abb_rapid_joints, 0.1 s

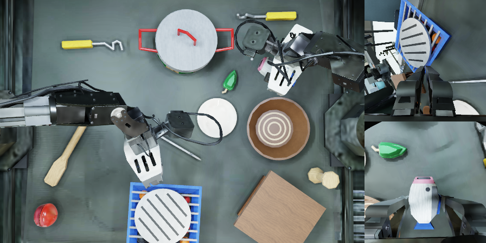R joints -35 -7 44 2 48 -10, 150 -236 51, 4 7 -100, 90 -43 1, 51. L joints 6 8 20 -53 57 8, -106 51 137, -65 -30 -70, 63 32 -71, 0. Camera -2 -3 844, 3 -1 -100, 0 -100 1
T_ROB_R: MoveAbsJ [-34.6,-7.0,43.9,1.7,47.6,-9.5], vmax, fine, tool0;
T_ROB_R: g_MoveTo 51.1;
T_ROB_L: MoveAbsJ [5.9,8.1,19.9,-53.1,56.6,7.6], vmax, fine, tool0;
T_ROB_L: g_MoveTo 0.0;

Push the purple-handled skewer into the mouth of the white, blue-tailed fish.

T_ROB_R: g_MoveTo 9.9;
T_ROB_L: MoveAbsJ [6.0,7.6,19.4,-52.6,56.4,7.3], vmax, fine, tool0;
